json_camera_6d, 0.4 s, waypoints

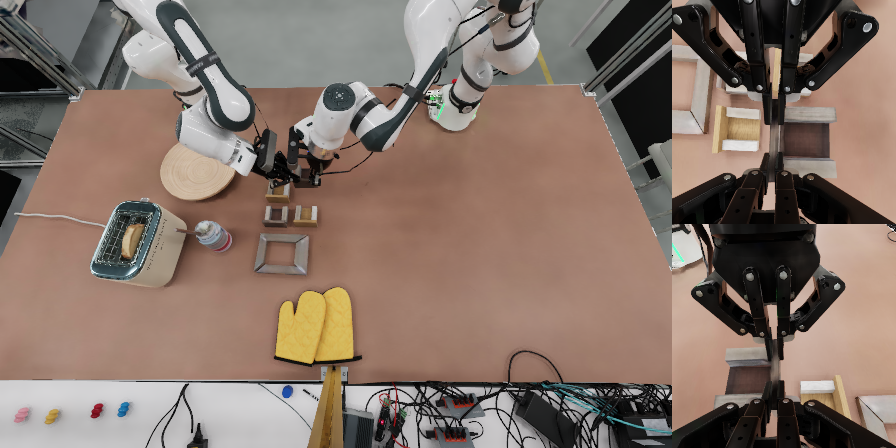R -134 -150 874, 71 26 65, -3 94 -35, 9. L -78 -149 875, -25 34 91, 0 -94 35, 9. Camera 931, -1 -35 -94
{"right": {"position": [-0.134, -0.150, 0.874], "rotation": [0.704, -0.227, -0.673, -0.029, 0.937, -0.347], "gripper": 0.009}, "left": {"position": [-0.078, -0.149, 0.875], "rotation": [-0.968, -0.089, -0.235, 0.002, -0.937, 0.348], "gripper": 0.009}}

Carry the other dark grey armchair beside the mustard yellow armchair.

{"right": {"position": [-0.138, -0.138, 0.902], "rotation": [0.701, -0.246, -0.669, -0.004, 0.937, -0.349], "gripper": 0.000}, "left": {"position": [-0.083, -0.133, 0.909], "rotation": [-0.971, -0.086, -0.224, 0.003, -0.938, 0.346], "gripper": 0.000}}
